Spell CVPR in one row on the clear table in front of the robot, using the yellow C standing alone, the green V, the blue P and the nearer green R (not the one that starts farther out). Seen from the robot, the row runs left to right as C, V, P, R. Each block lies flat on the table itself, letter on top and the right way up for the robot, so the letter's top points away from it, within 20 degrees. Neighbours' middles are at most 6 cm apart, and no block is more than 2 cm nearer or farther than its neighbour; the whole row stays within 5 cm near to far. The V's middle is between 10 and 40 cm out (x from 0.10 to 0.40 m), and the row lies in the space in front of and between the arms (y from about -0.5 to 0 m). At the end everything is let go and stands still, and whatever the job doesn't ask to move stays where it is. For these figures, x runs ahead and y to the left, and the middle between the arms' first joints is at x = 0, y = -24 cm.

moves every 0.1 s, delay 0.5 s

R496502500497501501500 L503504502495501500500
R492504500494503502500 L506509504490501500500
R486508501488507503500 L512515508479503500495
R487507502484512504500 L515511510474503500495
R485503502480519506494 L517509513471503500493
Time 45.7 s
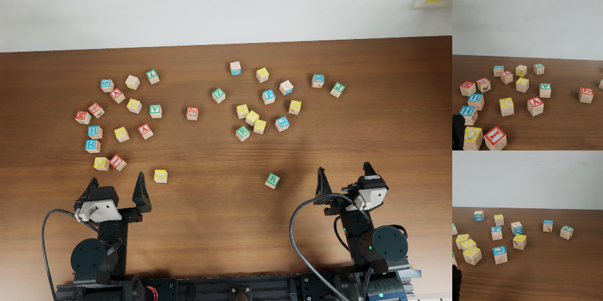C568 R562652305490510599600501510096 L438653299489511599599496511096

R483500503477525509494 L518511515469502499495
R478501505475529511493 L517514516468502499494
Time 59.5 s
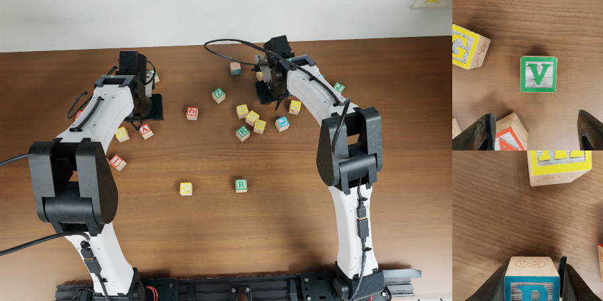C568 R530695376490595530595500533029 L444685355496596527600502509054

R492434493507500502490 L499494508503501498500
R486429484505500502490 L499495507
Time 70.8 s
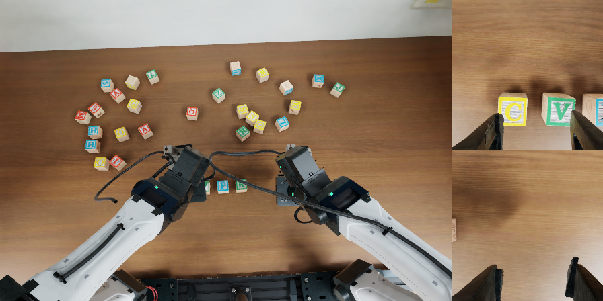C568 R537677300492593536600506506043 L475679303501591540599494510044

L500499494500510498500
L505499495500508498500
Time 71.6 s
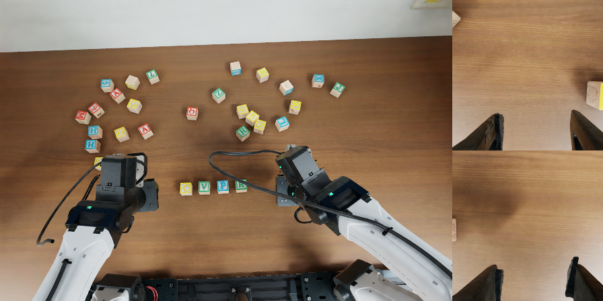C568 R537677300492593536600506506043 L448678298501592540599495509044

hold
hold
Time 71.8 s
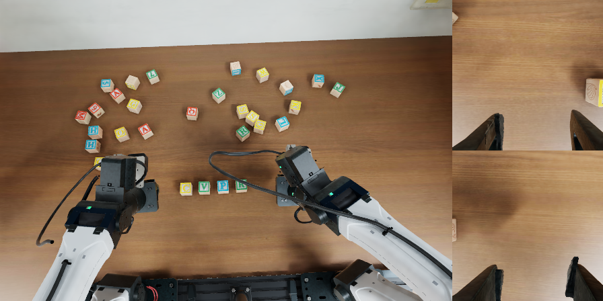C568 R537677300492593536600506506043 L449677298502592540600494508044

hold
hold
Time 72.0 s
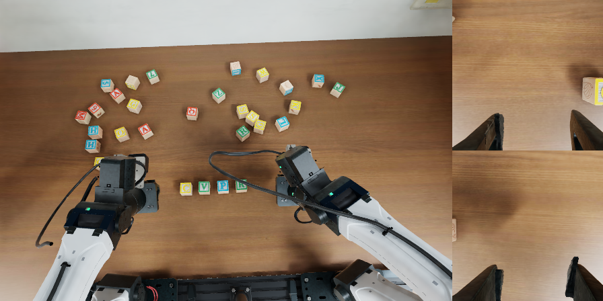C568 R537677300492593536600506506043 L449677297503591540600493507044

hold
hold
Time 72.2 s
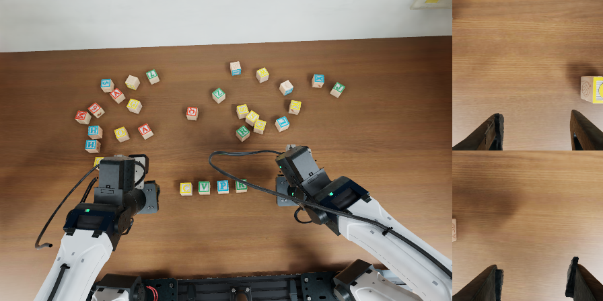C568 R537677300492593536600506506043 L449677297504591541600493506044

hold
hold
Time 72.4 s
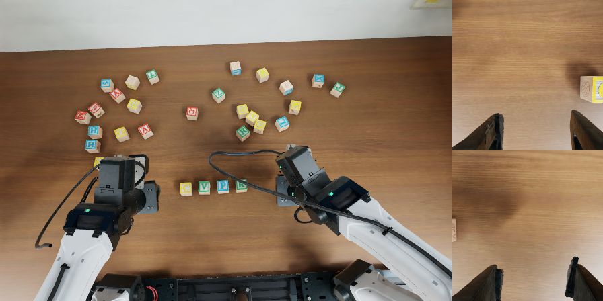C568 R537677300492593536600506506043 L449677297504591541600493506044

hold
hold
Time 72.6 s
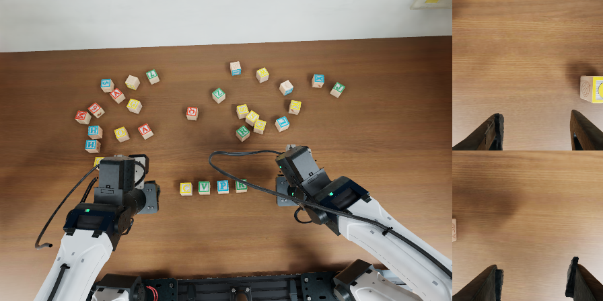C568 R537677300492593536600506506043 L449677297504591541600493506044

hold
hold
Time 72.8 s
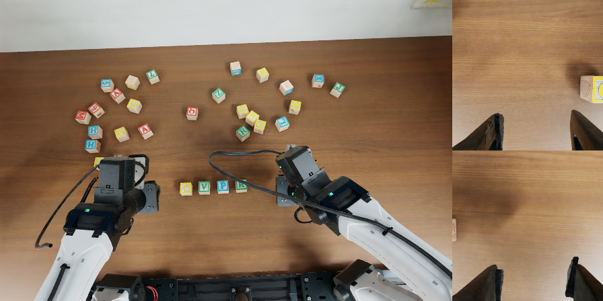C568 R537677300492593536600506506043 L449677297504591540600493506044

hold
hold
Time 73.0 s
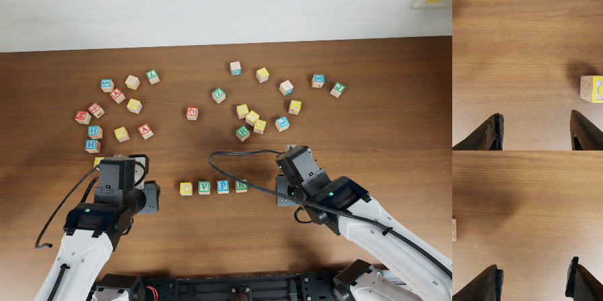C568 R537677300492593536600506506043 L449677297504591541600493506044

done
